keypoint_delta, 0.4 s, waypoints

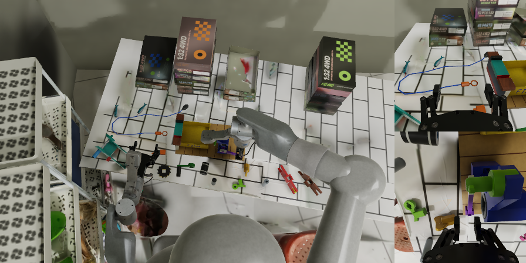R 173 1160 389, 5 100 1, 15 -2 99, 22. L -168 1111 394, 14 27 95, 99 0 -15, 69. Camera 1236, 1 93 38, 100 -2 0

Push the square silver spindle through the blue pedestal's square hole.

R611446431450502555495483561
